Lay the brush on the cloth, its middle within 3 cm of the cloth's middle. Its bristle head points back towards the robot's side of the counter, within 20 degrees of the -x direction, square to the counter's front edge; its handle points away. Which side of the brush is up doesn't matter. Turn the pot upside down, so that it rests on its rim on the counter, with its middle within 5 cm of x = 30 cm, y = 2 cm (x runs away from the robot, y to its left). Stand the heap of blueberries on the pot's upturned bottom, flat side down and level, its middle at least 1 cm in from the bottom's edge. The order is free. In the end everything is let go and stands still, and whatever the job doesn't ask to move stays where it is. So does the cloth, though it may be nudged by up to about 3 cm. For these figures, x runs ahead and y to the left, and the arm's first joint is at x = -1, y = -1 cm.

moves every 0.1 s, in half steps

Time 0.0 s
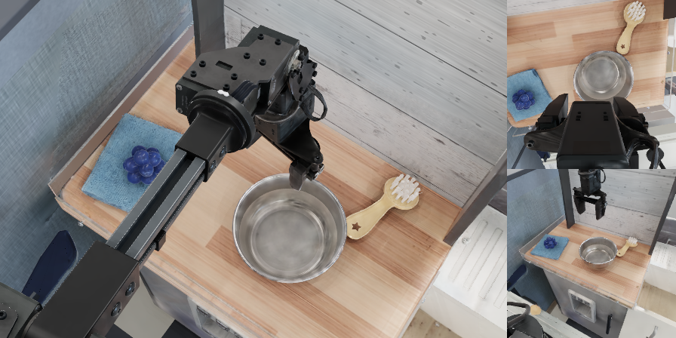C567 R506654322503600496427505568056

R494504503514524496476
R486508502529548491476
R484512498542568493485
R481510496552580494500
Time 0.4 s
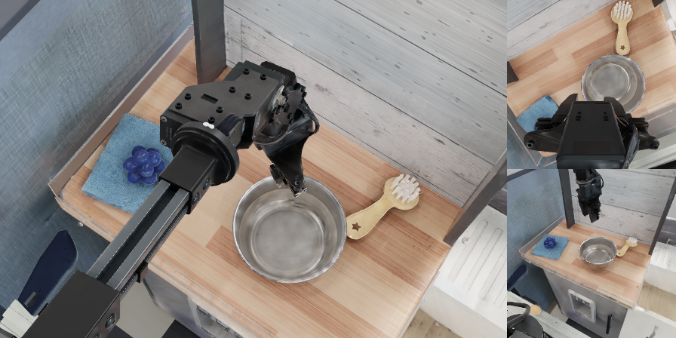C567 R506656323511598516460490591033

R481512496555584504500
R481512496555580510500
R479514496558578518500
R479514496559576524500
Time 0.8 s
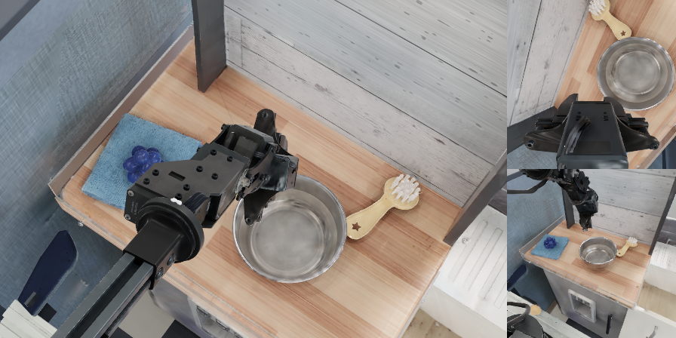C567 R505660322523586545521451584033

R477516496560574532500
R477516496560570536500
R479524494557566544500
R477530494556562548500
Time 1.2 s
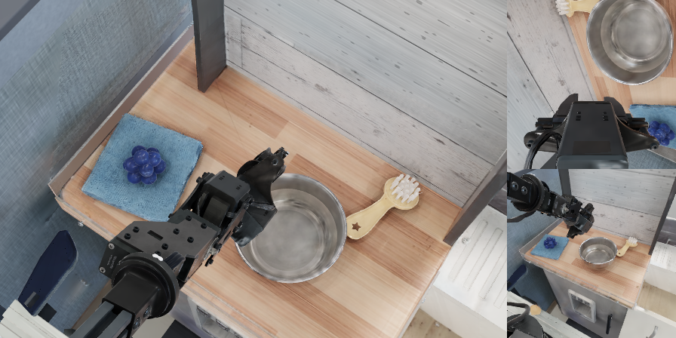C567 R503663322532568566571436531033

R481532494556560554500
R477532494554550554500
R477536494542538550500
R481534494536536548500
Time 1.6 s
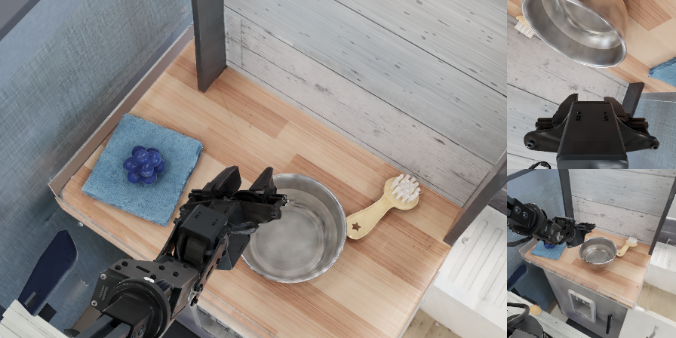C567 R501667322537551578592466478033

R483538494522522536500
R485542494511512525500
R487530495501504512500
R489518495
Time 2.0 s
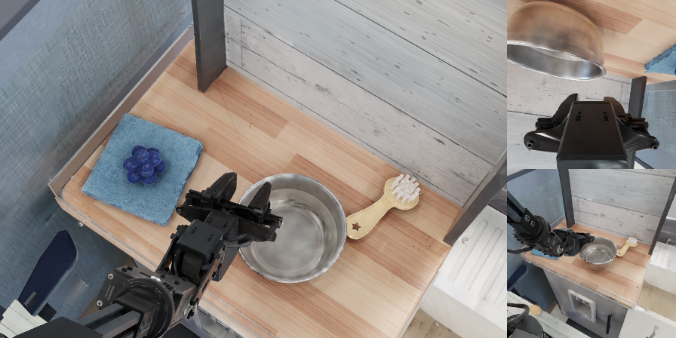C567 R500672322538549578593482467033

R490506499
R492504499
R492506497
R492504499
R494504499
R496504498
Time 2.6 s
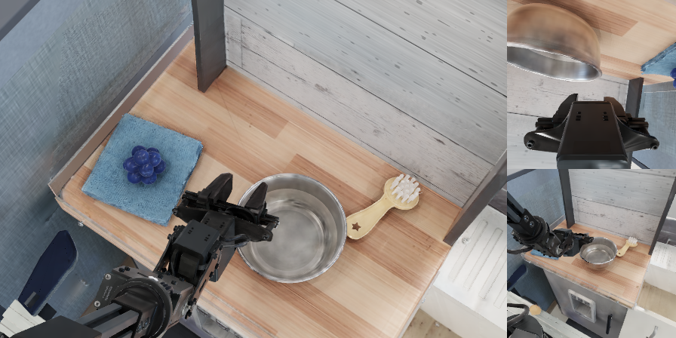C567 R499673322537550579593482468033

hold
hold
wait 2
R500520500
R498542500
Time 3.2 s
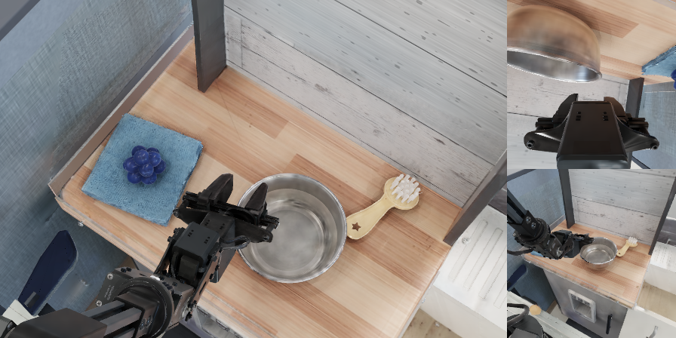C567 R499674322537548579593482468033

R498554498
R498544502498500502500
R500526502498500502467
R500510502498500502467
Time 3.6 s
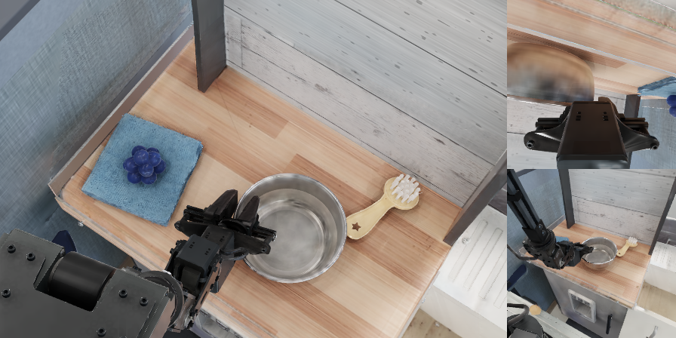C567 R499682321537550579593482468014

R502500502502500500481
R502498502502500500493
R502500502500500500493
R502500504500500500493
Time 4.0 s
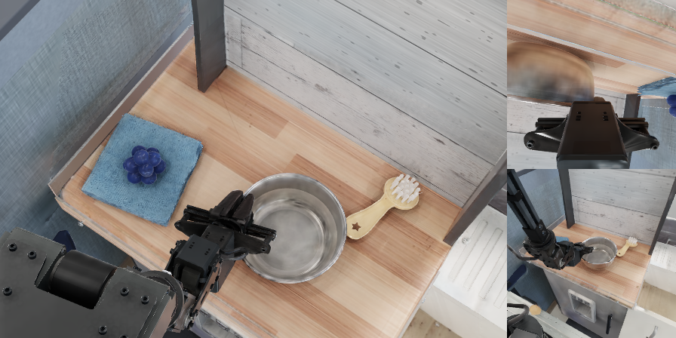C567 R499682321537549579593481468008

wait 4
R511482493498494480493
R519464488493486458493
R525470485482472430493
R530478483474466410493
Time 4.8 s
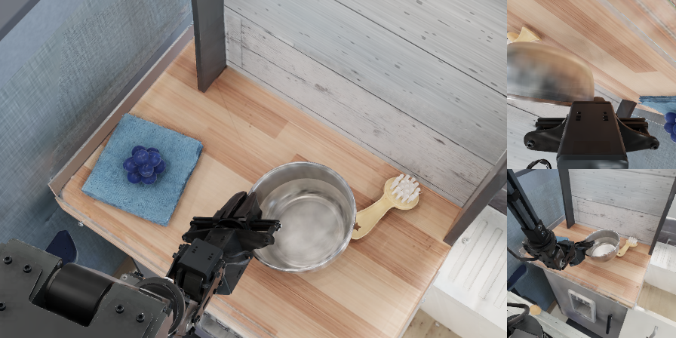C567 R501678320540544580584446488008

R530488481469466405493
R528492481467468405493
R528496481461472406493
R528498481459474406493
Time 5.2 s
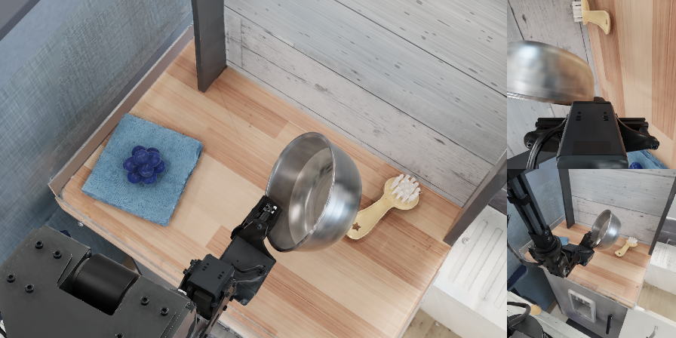C567 R506676318546533582527406523008

R528498483459476406493
R528500481455480406493
R528500483453482407493
R530498483453484407493
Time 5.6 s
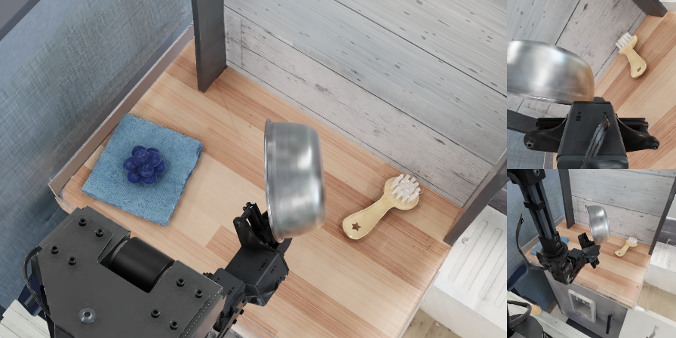C567 R510675315552525581457425551008

R532498484453488407493
R532500484451490407493
R530504483450494413493
R528506483451496419493
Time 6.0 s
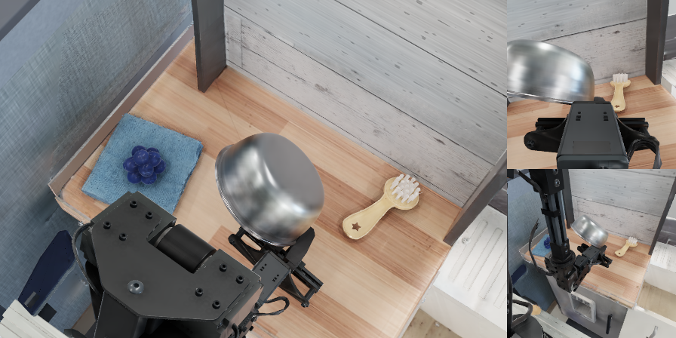C567 R514676312559519579422490561008

R527510487459498434493
R527514487466500445493
R519522492483502472493
R511528495497504492493
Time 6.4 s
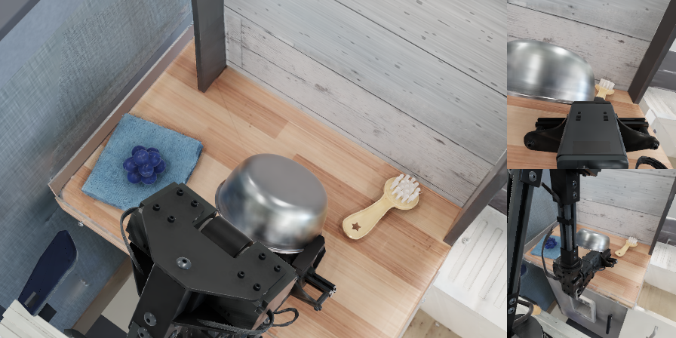C567 R517680311562516576423526558008

R506518499
R506506497
R506496499
R506496501
R506496501
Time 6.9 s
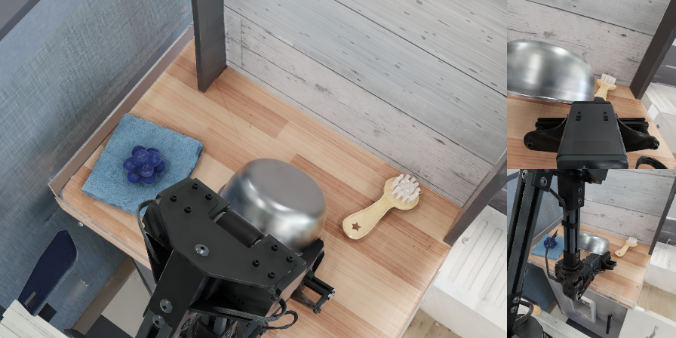C567 R517682311562516576423526558008

R506496499
R504496500
R504496500
hold
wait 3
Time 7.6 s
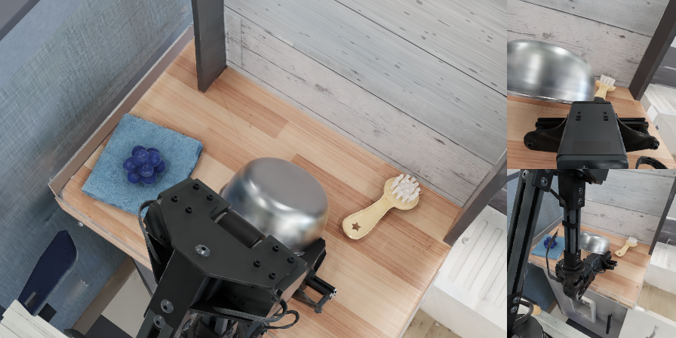C567 R517682311563515576423526558008

R500508500500502504514
R500518500501502508511
R493524495494502517509
R487526489487500526500
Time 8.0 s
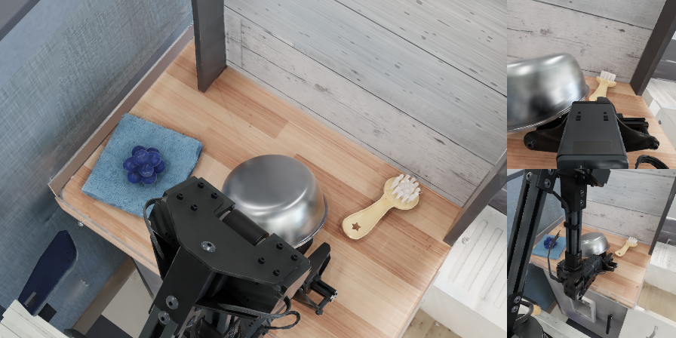C567 R517685310563520575422522559018

R482522486485502528500
R482512484491504527500
R480506482491504527500
R478502480489504527500
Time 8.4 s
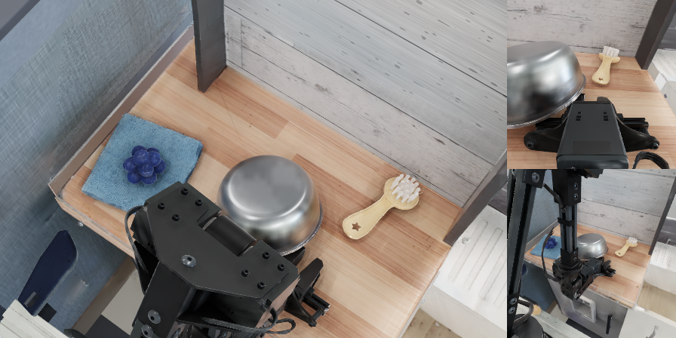C567 R515688307560538571421512560018

R477500478491504525500
R477498478491506525500
R477494476489506527500
R477484476491506525500
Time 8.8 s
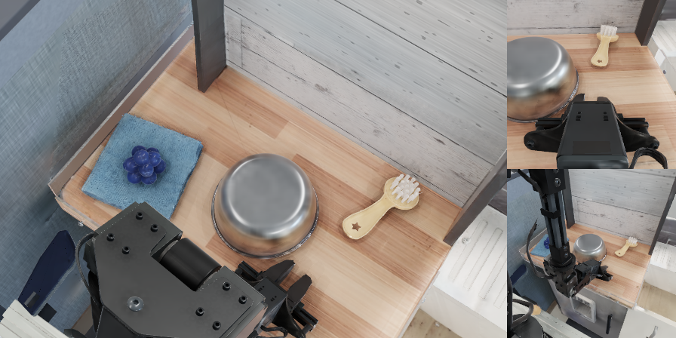C567 R512688303555554564423502564018

R484466486488504519500
R493452495484502518500
R496436500487498513521
R498430498487498511521
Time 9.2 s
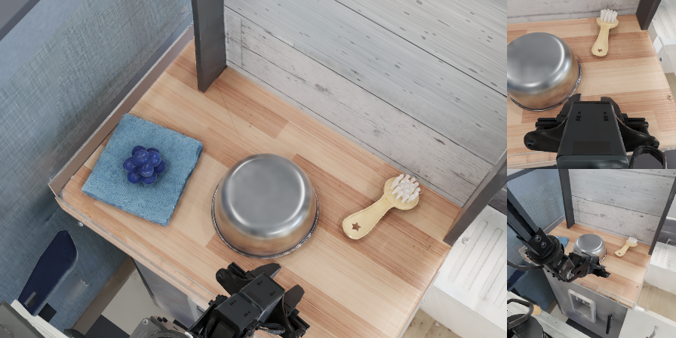C567 R509682300545571554423499564031

R502450502496500502512
R504472504
R498496500
hold
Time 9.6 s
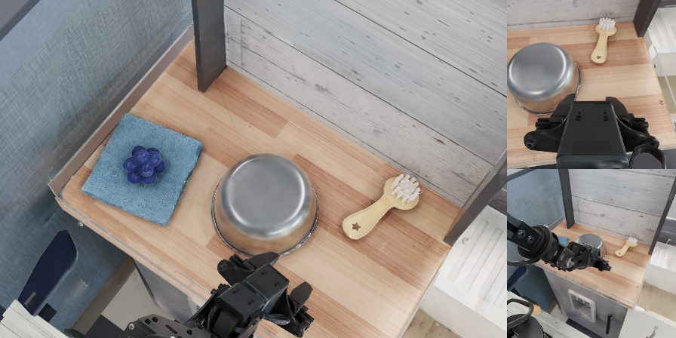C567 R509677300544572554423500564037

hold
R472496521490486505519
R448496542481472510519
R421492569474454517511
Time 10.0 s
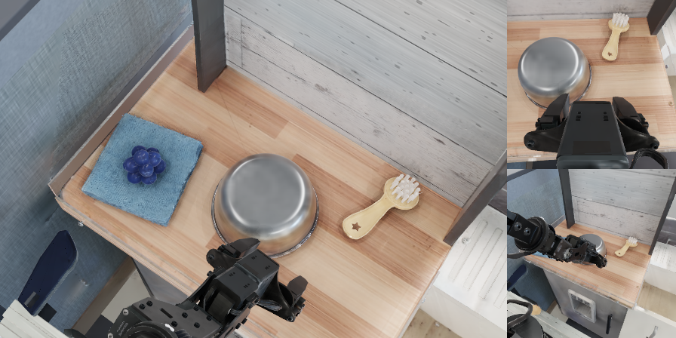C567 R504677304536579550418501557055

R404494581464446522500
R399492586458446519500
R397494586456448517500
R396502580451452515500
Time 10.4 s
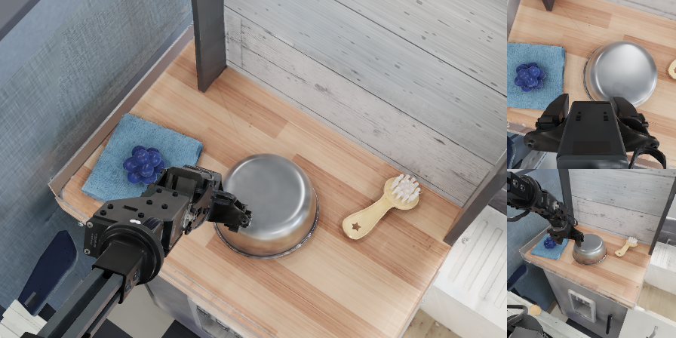C567 R488674320511594533404501528055

R400506575449456514500
R411510564455462511500
R420516555459470509500
R441526535470478505500
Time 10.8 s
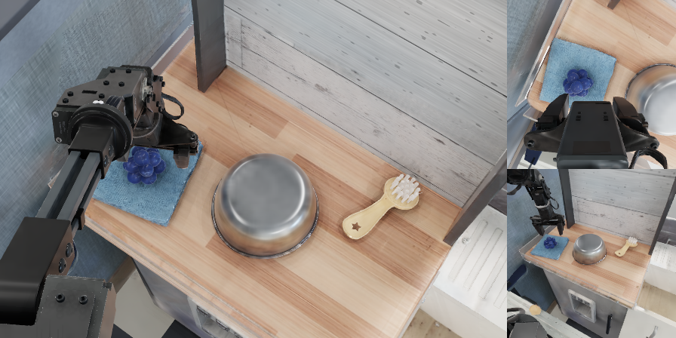C567 R474674333500600507400500508055

R460534521480484502500
R476528503486492502500
R484514500492496503500
R490506497494496501500
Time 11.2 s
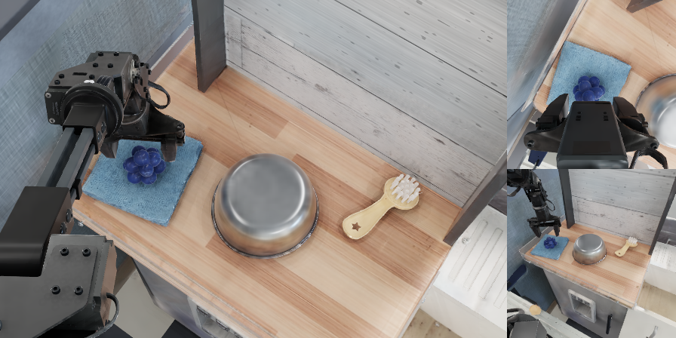C567 R471677335500600501400499505055

R490506497
R489508495
R490506497
R494504497
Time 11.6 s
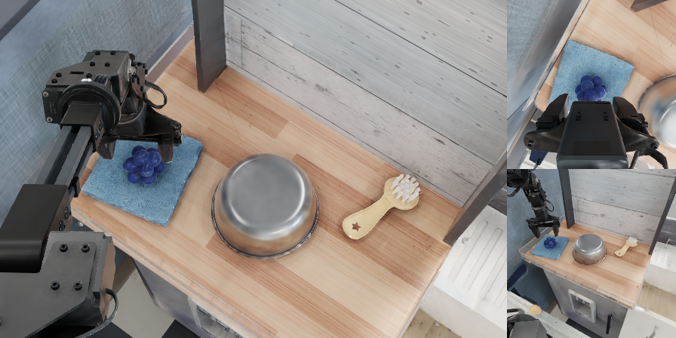C567 R470678335499600500400499504055

R496502498
hold
hold
hold
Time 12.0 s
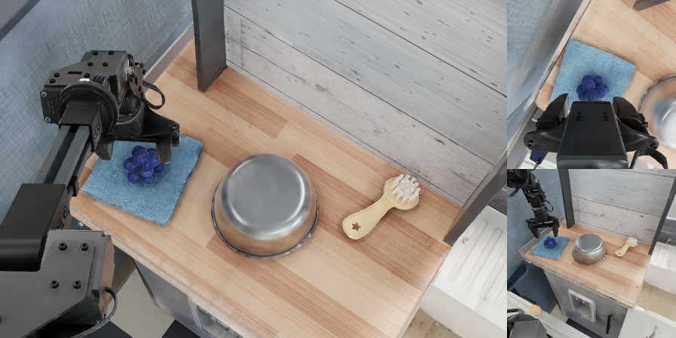C567 R470678335499600499400499503055

hold
R502528498
R504560496
R501564494
R501554490
